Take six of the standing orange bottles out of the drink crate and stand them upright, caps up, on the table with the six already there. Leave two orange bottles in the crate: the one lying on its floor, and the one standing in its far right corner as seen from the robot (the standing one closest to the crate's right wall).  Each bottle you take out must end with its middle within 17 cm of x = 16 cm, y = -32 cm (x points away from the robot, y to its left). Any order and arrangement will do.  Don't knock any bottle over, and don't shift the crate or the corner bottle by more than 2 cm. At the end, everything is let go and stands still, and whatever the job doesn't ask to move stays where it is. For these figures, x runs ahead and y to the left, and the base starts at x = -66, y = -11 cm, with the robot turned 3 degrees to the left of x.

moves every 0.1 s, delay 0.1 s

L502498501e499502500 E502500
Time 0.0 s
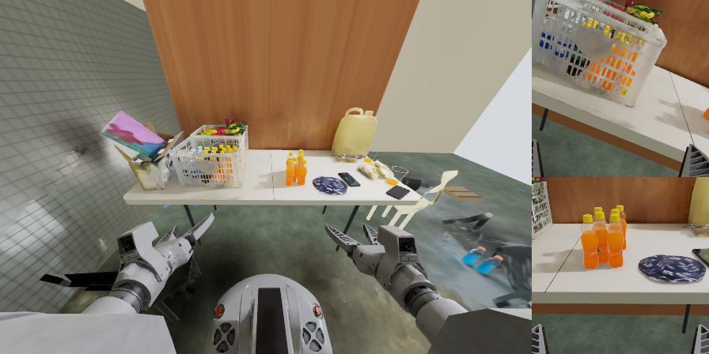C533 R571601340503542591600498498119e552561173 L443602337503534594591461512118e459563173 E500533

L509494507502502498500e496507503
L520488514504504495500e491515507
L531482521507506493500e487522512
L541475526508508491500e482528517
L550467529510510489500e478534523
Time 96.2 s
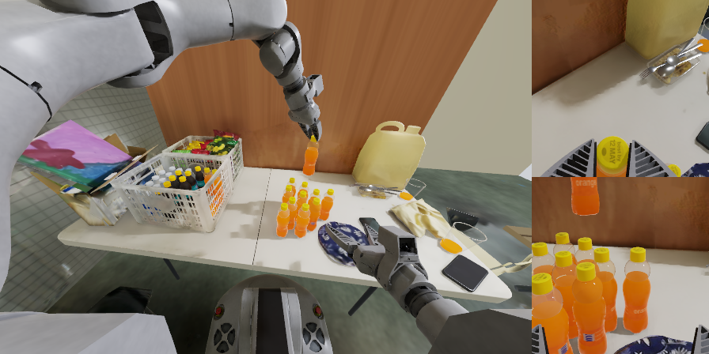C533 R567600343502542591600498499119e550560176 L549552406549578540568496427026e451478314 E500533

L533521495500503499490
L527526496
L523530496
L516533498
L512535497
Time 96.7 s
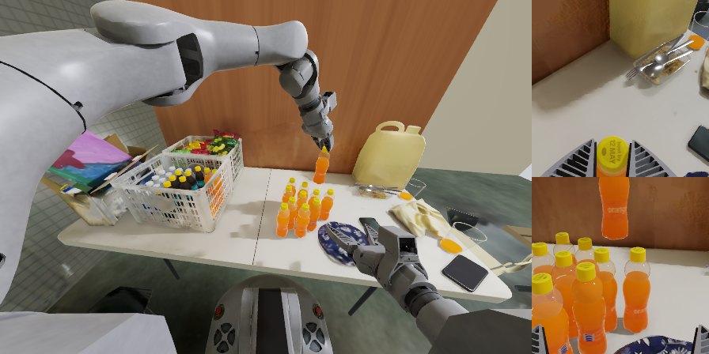C533 R567600343502542591600498499119e550560176 L562564405550577539566496425026e460484317 E500533

L506536499
L503537499
L501536500
L501536499
L501536500
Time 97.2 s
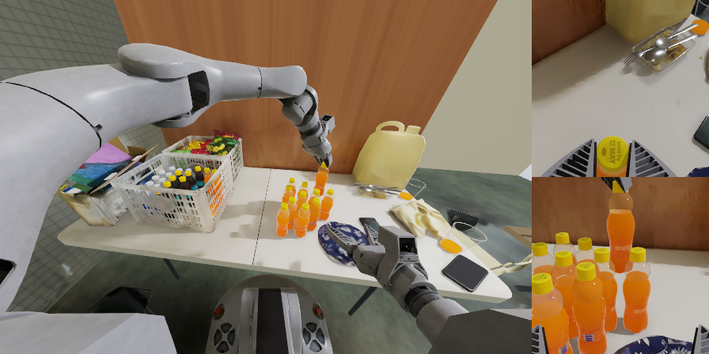C533 R567600343502542591600498499119e550560176 L565582404550577539565496425026e460493321 E500533

L501537500
L501533500
L501528499
L501522500
L501512500
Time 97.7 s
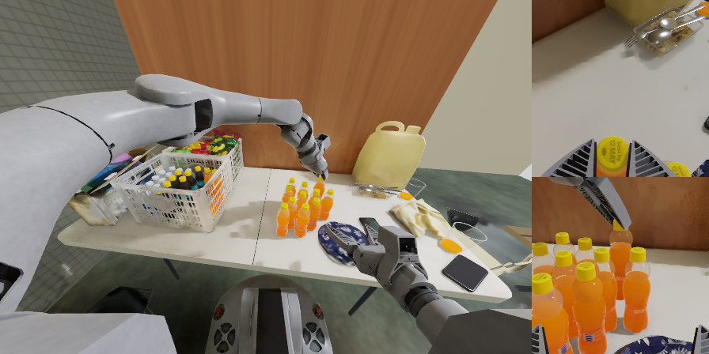C533 R567600343502542591600498499119e550560176 L564599404550577539565496425026e459501324 E500533

L501509500
L502508501
L501510500
L502508500e499509502
L502506500
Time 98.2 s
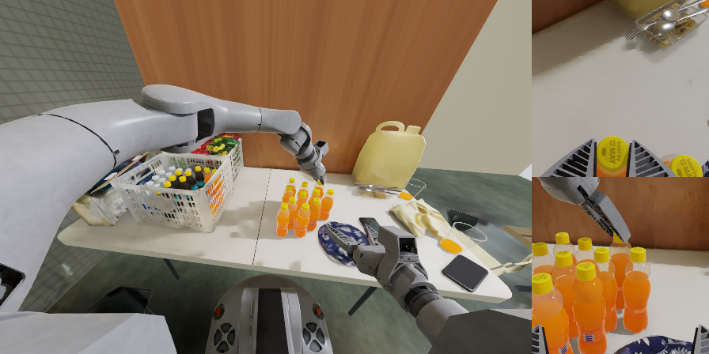C533 R567600343502542591600498499119e550560176 L564604405550577539565496425026e460505325 E500533

L501505499
L500504501
L500504501
L501504501
L501502500
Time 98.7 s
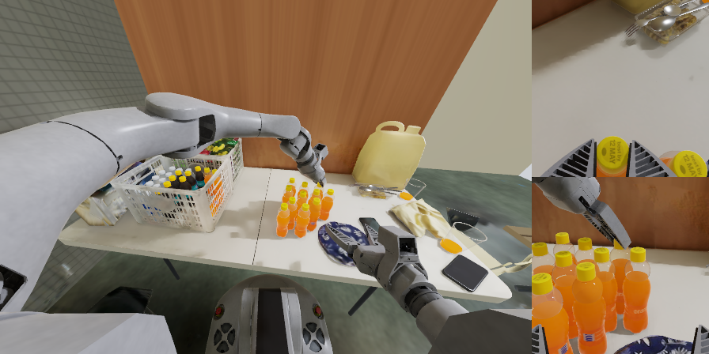C533 R567600343502542591600498499119e550560176 L565607404550577539566495425026e459507325 E500533

hold
hold
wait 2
L500500501500501500515
L500500500500501500515
L500500500500500500514
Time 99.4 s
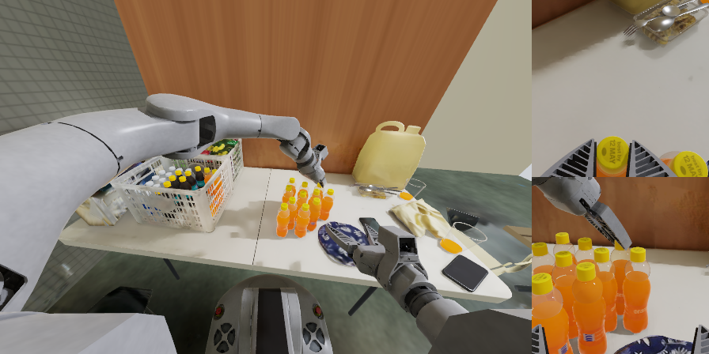C533 R567600343502542591600498499119e550560176 L565608405551577539565495424036e459508325 E500533

hold
hold
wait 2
L494482496
L487465493
L478462497
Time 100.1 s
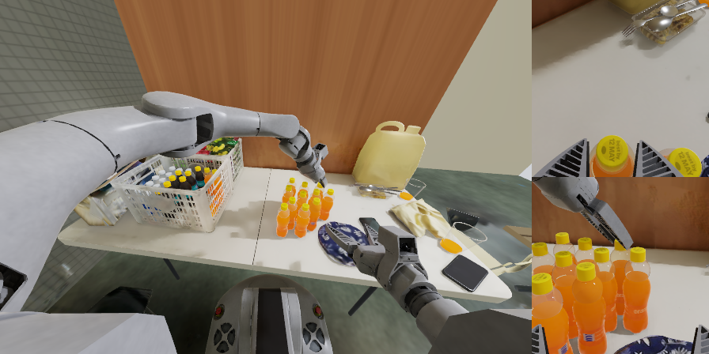C533 R567600343502542591600498499119e550560176 L564604403551577538565495424039e457506325 E500533

L472469500501499501500
L467477503500498501500
L465480505500497500500
L462485506500496500500
L462487506500496501500
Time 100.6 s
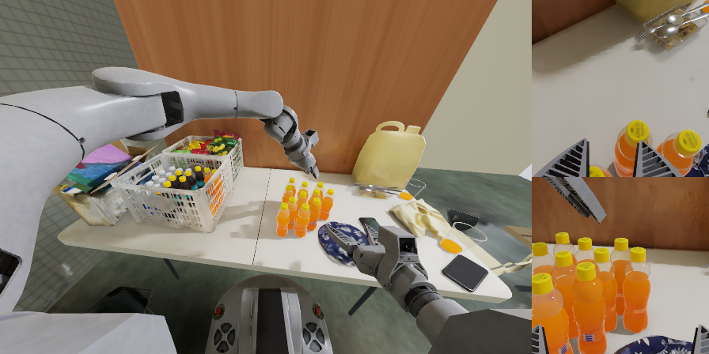C533 R567600343502542591600498499119e550560176 L548592403549577540567495426039e442498324 E500533

L462490507500496501500
L462491508500496500500e470500495
L461493508500496500500e470503494
L459497508500496501500
L460498508500495501500
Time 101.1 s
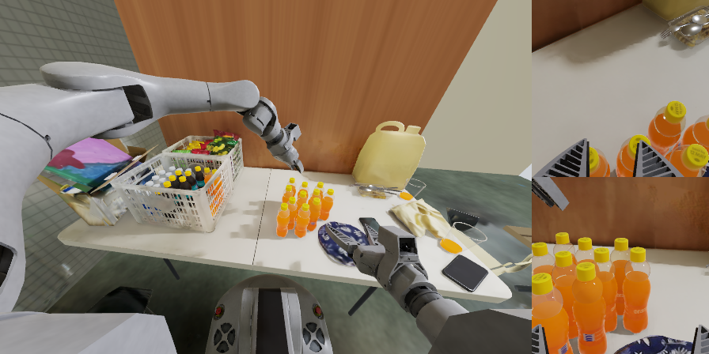C533 R567600343502542591600498499119e550560176 L530588405546578542572495431039e428497321 E500533

L461495509500495501500
L461494508499495501500
L461495507499495500500
L461496506500495500500
L461496506500494501500
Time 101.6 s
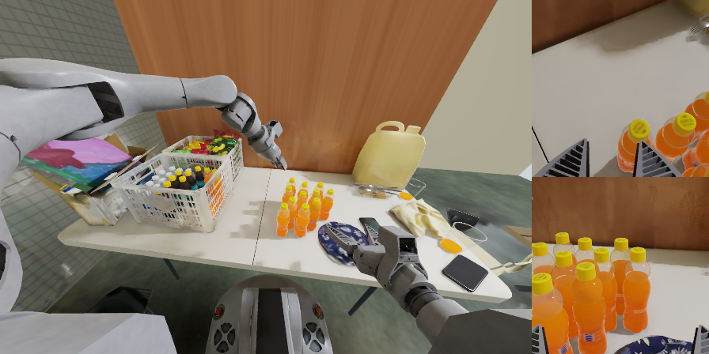C533 R567600343502542591600498499119e550560176 L514586409543578545577495436039e419496317 E500533

L460495507499494501500
L461495507499495501500
L461496507499495501500e481504490
L461495507500494501500e481505490
L460499507500494501500
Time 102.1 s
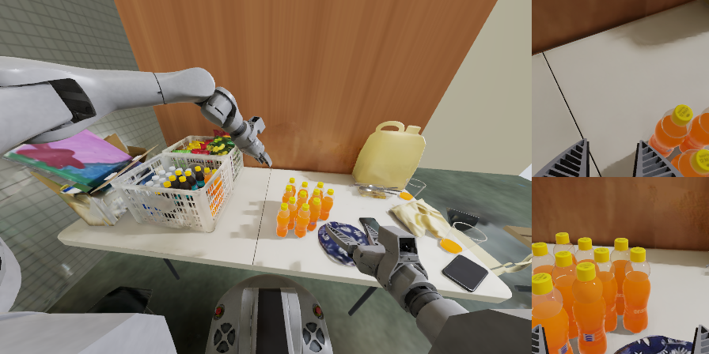C533 R567600343502542591600498499119e550560176 L496584412538579548582495444039e410496312 E500533

L461499506499494501500
L461496507499494501500
L460495507500494500500
L461495506500495500500
L460496507500495501500
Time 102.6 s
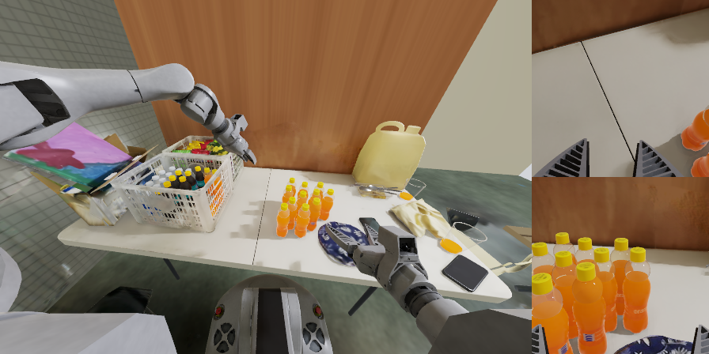C533 R567600343502542591600498499119e550560176 L476582415533580551588494453039e402496307 E500533

L460495508499494501500
L460495507499494501500
L460495507500495501500
L460495507500495501500
L460495507500495501500
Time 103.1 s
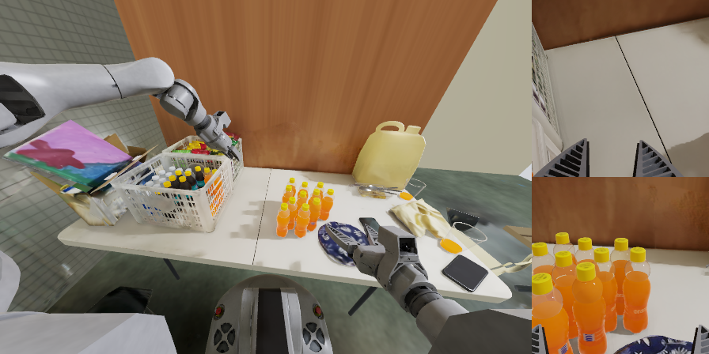C533 R567600343502542591600498499119e550560176 L460580418528580552591494460039e398496303 E500533

L460495507500495501500
L460496507500495501500
L460496507499495501500
L461495506499496501500
L461495506500496501500
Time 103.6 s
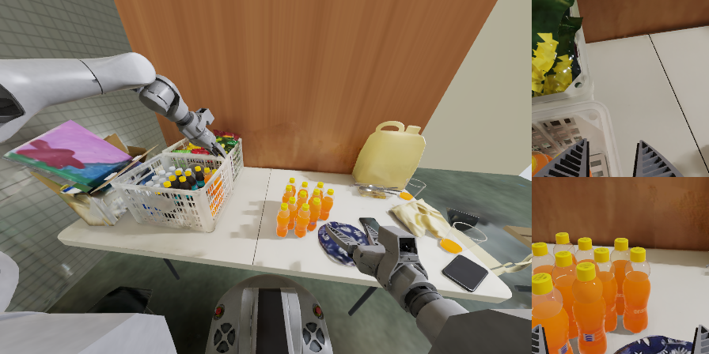C533 R567600343502542591600498499119e550560176 L442579421523581554594495467039e396495300 E500533

L461497507500496501500
L460498507500496501500
L462503508500496500500
L463508509500497500500
L477507506
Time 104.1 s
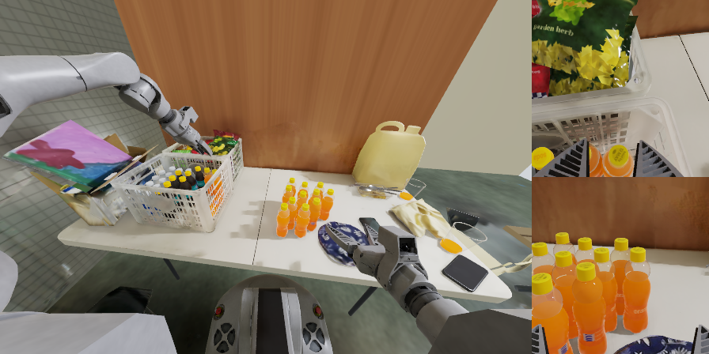C533 R567600343502542591600498499119e550560176 L424578425520581555596495472039e395495299 E500533

L485513505
L487517507
L486520506
L492512504
L496511503
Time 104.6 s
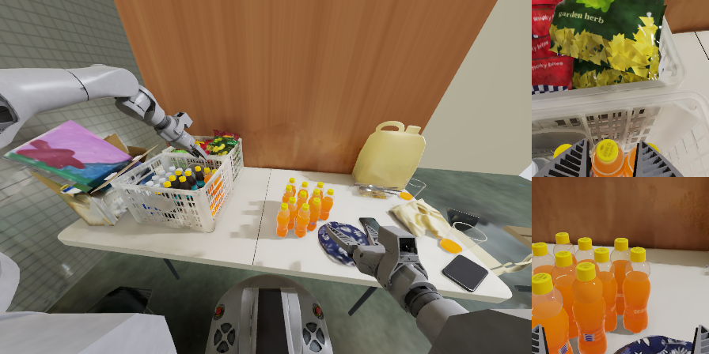C533 R567600343502542591600498499119e550560176 L416585428519581555596495473039e395498300 E500533

L498512503
L498513502
L498511502
L498509502
L498508501
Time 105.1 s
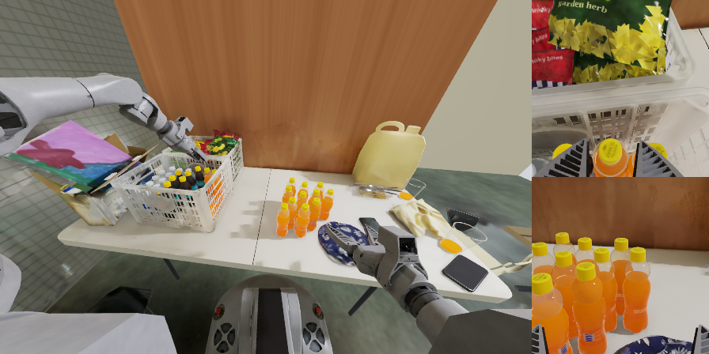C533 R567600343502542591600498499119e550560176 L416589429519581555596495473039e396499301 E500533

L498507501
L497507501
L497508501
L498506501
L499503500
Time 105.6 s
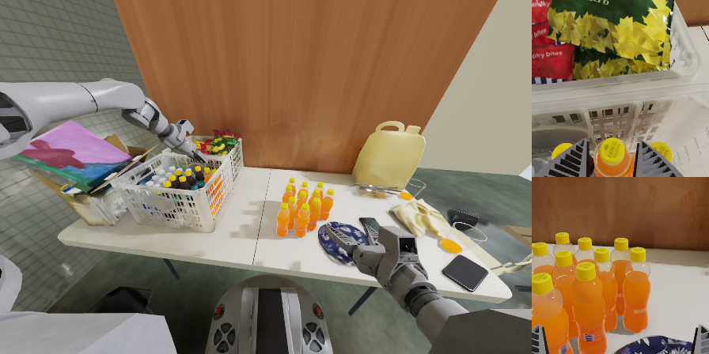C533 R567600343502542591600498499119e550560176 L416592430519581555596495473039e396500302 E500533

L499502500
L498501500
L498501500
L498501500
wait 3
L501511503
L502520505
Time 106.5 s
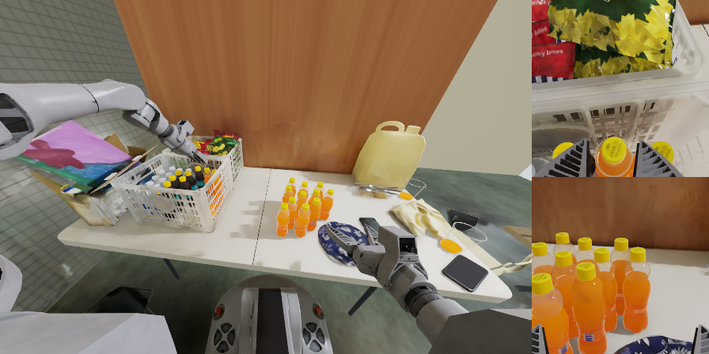C533 R567600343502542591600498499119e550560176 L415593430519581555596496473039e396501303 E500533

L502524505
L501514503
L502511502
L502510503
L501512502
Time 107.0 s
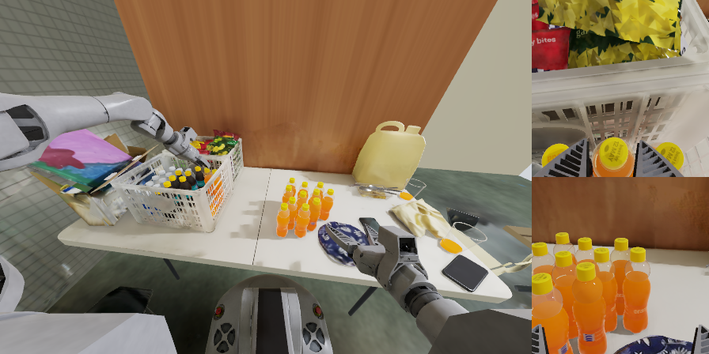C533 R567600343502542591600498499119e550560176 L416600432519581555596496473039e398504305 E500533

L501510502
L501508502
L501506501
L501506501
L500506501
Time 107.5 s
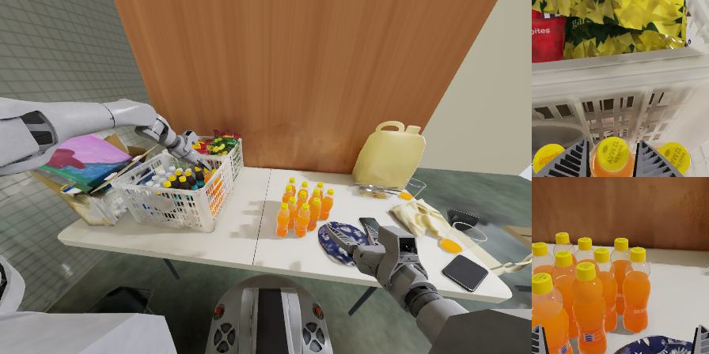C533 R567600343502542591600498499119e550560176 L416604433519581555596495473039e399506307 E500533

L500506501
L500504501
hold
hold
hold
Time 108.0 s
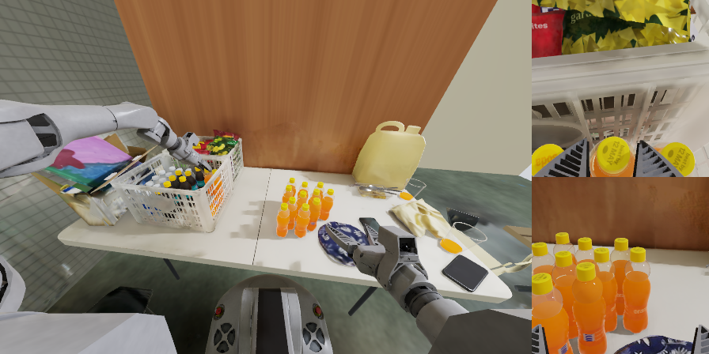C533 R567600343502542591600498499119e550560176 L416606434519581555596496473039e399507308 E500533

hold
L500500500500500500461
L500500500500500500461
L500500500500500500474
L500500500500500500474
L500500500500500500474
L500491499
L500483498
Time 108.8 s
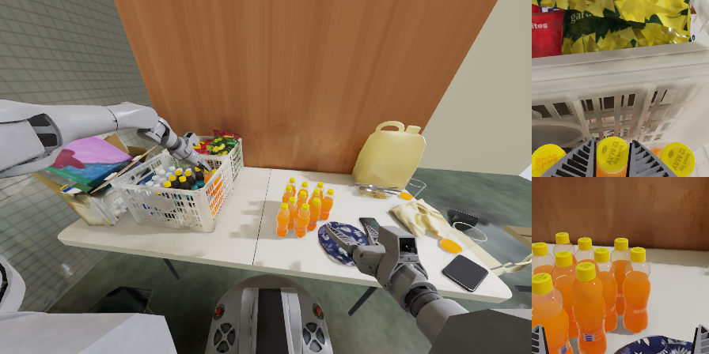C533 R567600343502542591600498499119e550560176 L416606434519581555596496473027e400506308 E500533

L499462498
L499446498
L499434500
L499433499
L498432496503500499490
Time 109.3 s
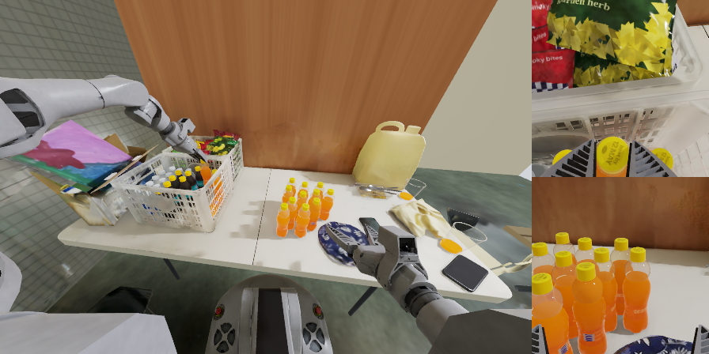C533 R567600343502542591600498499119e550560176 L416588431519582554596495473027e399498304 E500533

L497431493505500499490
L495433490507499498490
L494433488508499497490
L499437488506500497490
L504439491504500498490
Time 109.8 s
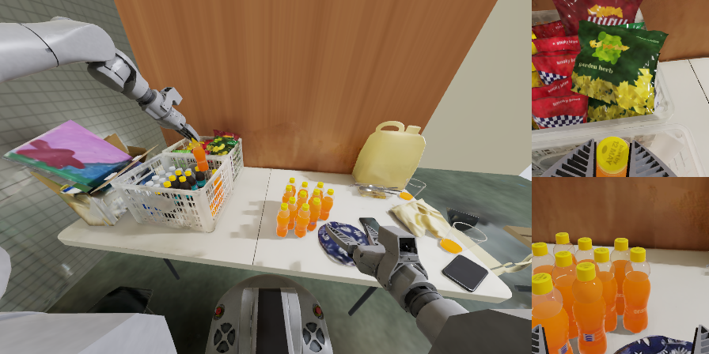C533 R567600343502542591600498499119e550560176 L414558427520577560596496474027e395489295 E500533

L518453494
L529466496
L535482496501502500490
L538489496
L539496495e507490500
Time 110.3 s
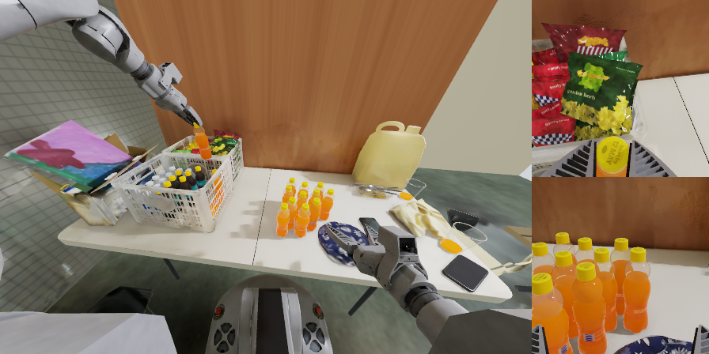C533 R567600343502542591600498499119e550560176 L426542424521575563596495473027e397483293 E500533

L539501495500502500490e508490501
L538493498502503500490
L540494499502503499490
L539500497
L539501497500502500490
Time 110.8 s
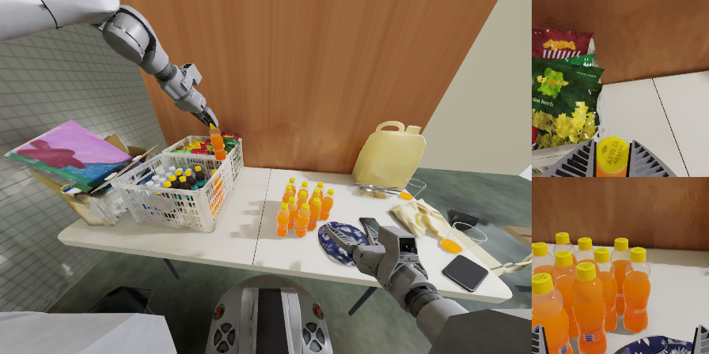C533 R567600343502542591600498499119e550560176 L442544423523575562595495470027e399481294 E500533

L539502496500503500490
L539502496
L539503496500503500490
L539503497500503500490
L539503496500503500490
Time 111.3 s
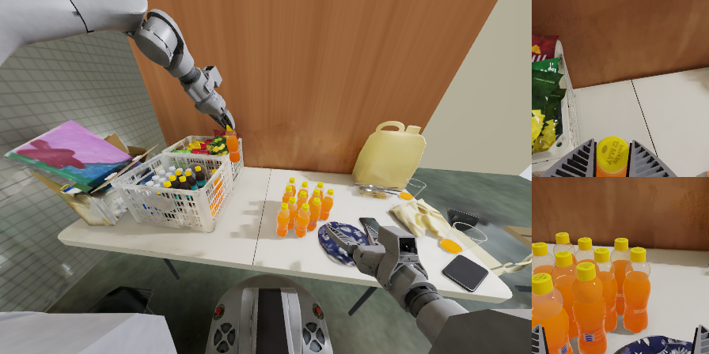C533 R567600343502542591600498499119e550560176 L462546422525575561594496466027e404480298 E500533

L539503496
L539503496500503499490
L539503496500503499490
L539503495500503499490
L540502495500503500490
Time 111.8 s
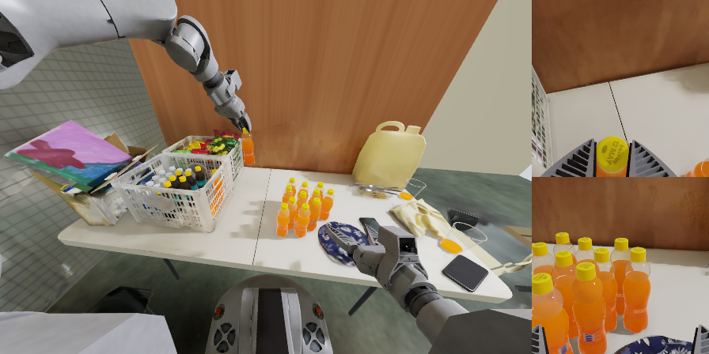C533 R567600343502542591600498499119e550560176 L479548420528575560593495463027e411479303 E500533

L540502495500503500490
L540501496501503500490
L540501496500503499490
L541502495500503499490
L540502496
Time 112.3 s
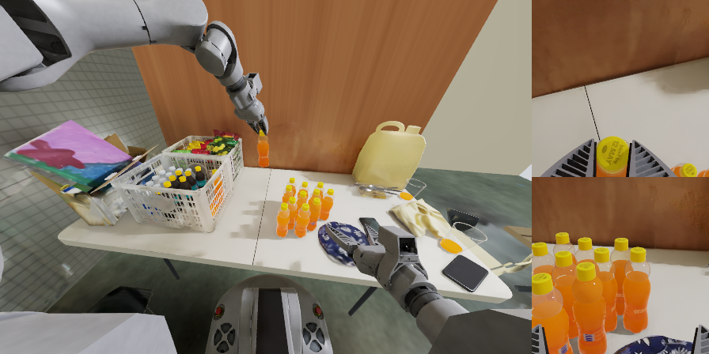C533 R567600343502542591600498499119e550560176 L496550419530575558591496459027e418478307 E500533

L540501496500503499490
L540501496500503499490
L540502495500503500490
L541502495
L541502495500502499490
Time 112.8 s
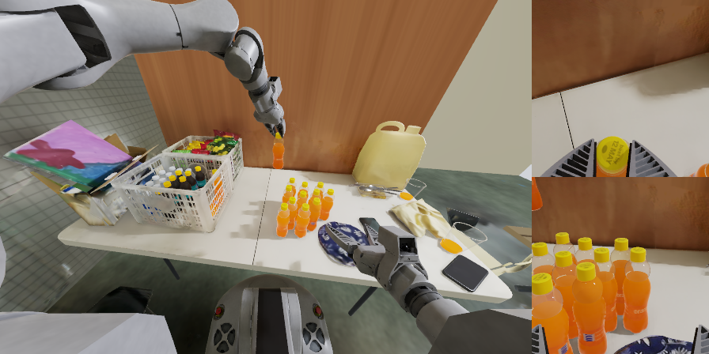C533 R567600343502542591600498499119e550560176 L514552418532575557589496455027e429478312 E500533

L540504495500503499490e524507509
L539506495
L537511496499502501490
L538512497
L539514496498502500490
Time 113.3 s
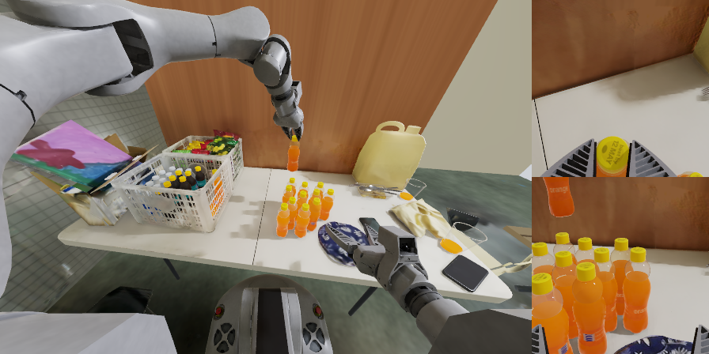C533 R567600343502542591600498499119e550560176 L532555417534576556588496452027e442480316 E500533

L537517497497502500490
L523511497
L521514498499501502490
L524519500498501502490
L520516498
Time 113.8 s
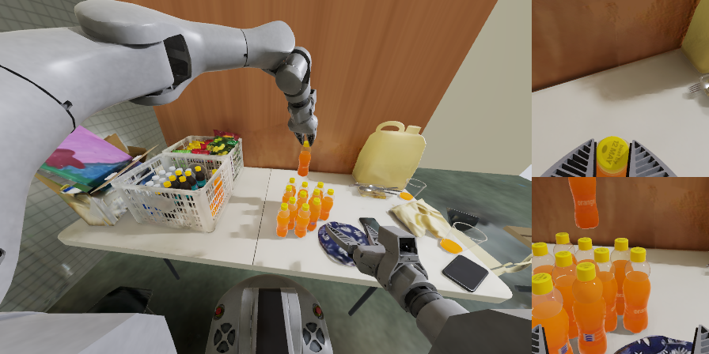C533 R567600343502542591600498499119e550560176 L545562417534578553587495451027e457483317 E500533

L517519499498501502490
L518525502497500502490
L515519499
L512522498498501501490e519515499
L509529501498501502490e521519498
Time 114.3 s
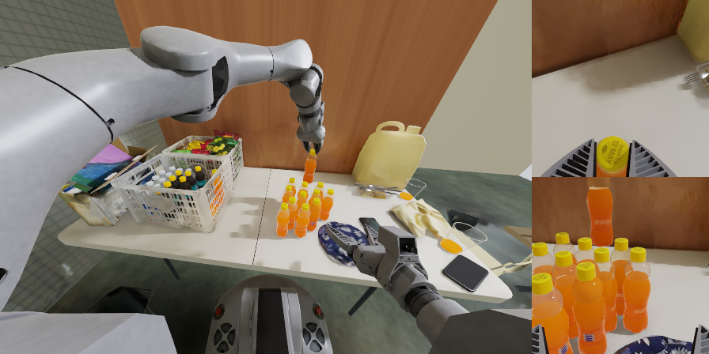C533 R567600343502542591600498499119e550560176 L553572418532580550587496451027e472490316 E500533

L508539497
L506542494
L502539498
L498537501
L499523500
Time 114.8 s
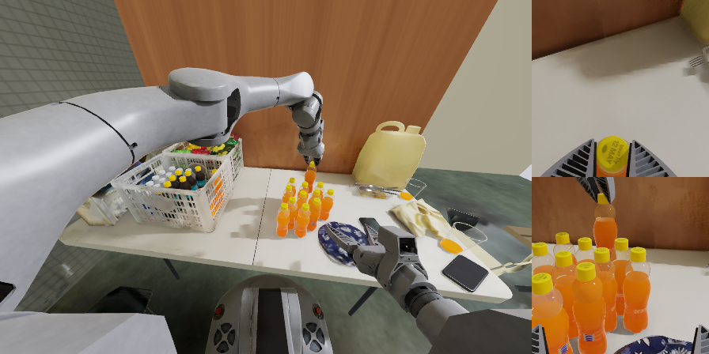C533 R567600343502542591600498499119e550560176 L555590418532582548586496450027e475499319 E500533

L499519500
L500520501
L499523500
L500513499
L501510500
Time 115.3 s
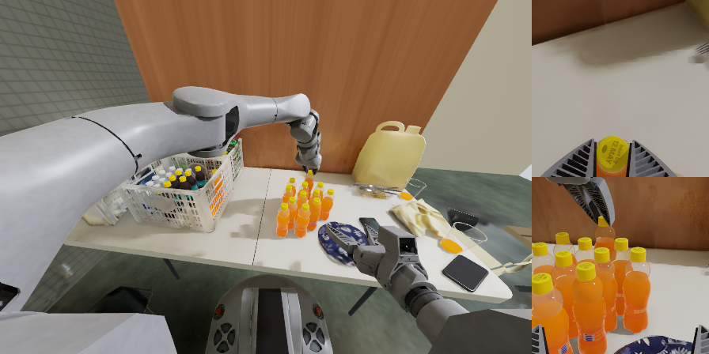C533 R567600343502542591600498499119e550560176 L555600418532582548587496450027e473505321 E500533

L500509501
L500510500
L501508500
L500507501
L500505500
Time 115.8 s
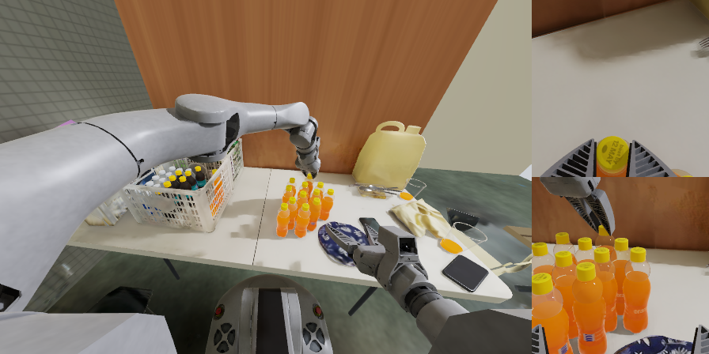C533 R567600343502542591600498499119e550560176 L555606418532582548587496450027e473508321 E500533

L501505500
L500505501
L500505501
L501502500
hold
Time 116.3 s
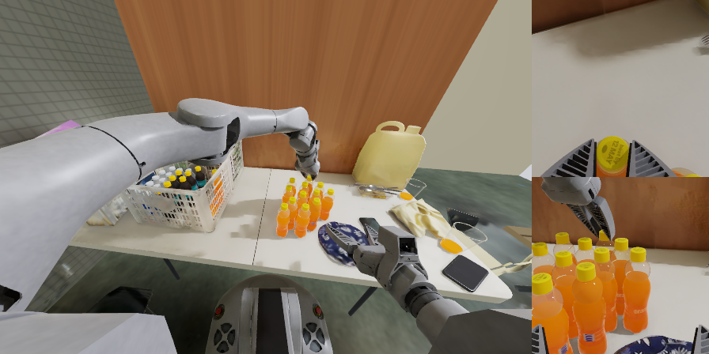C533 R567600343502542591600498499119e550560176 L555608418532582548587496450027e473509322 E500533

hold
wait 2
L500500500500500500520
L500500500500500500520
L500500499500500500519
L500500500500500500505
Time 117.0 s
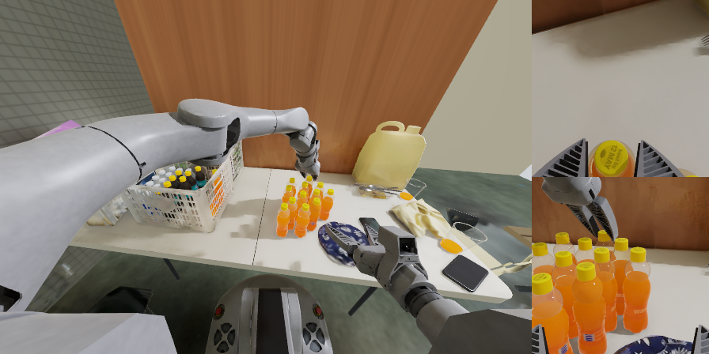C533 R567600343502542591600498499119e550560176 L555608418532582548587496450044e474509322 E500533

hold
hold
hold
L497488496
L495476493
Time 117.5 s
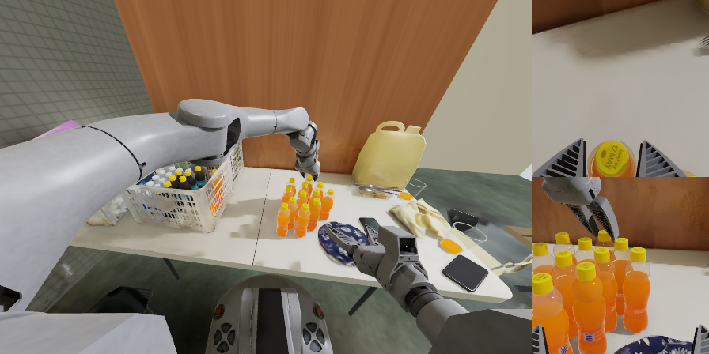C533 R567600343502542591600498499119e550560176 L555608418532582548587496450045e473508322 E500533

L493458490
L491449489
L490445489
L490445489
L494465493
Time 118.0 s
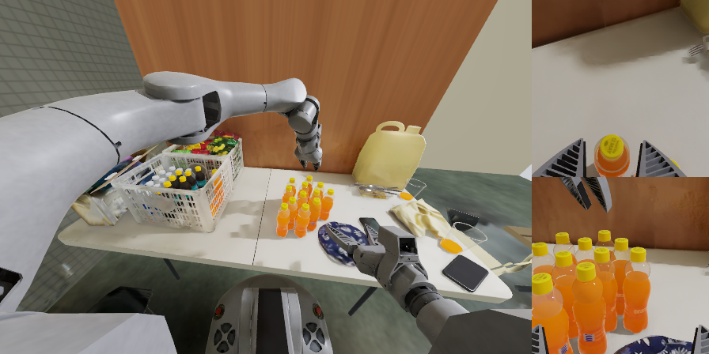C533 R567600343502542591600498499119e550560176 L551588412532582548587496450045e463499323 E500533

L497484499
L500496499
L501497499
L501497499
L501497499
L501498499
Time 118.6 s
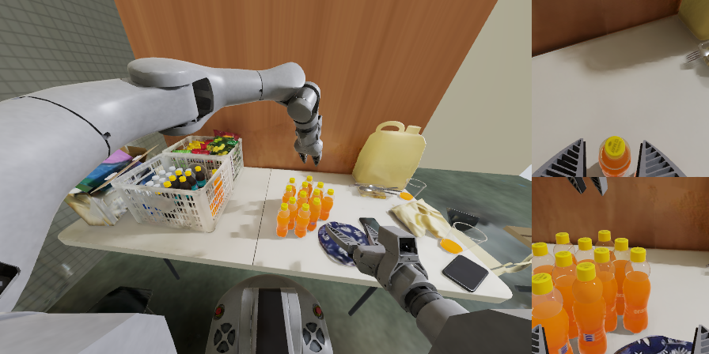C533 R567600343502542591600498499119e550560176 L550582411531582548587496450045e460495322 E500533

hold
hold
hold
hold
hold
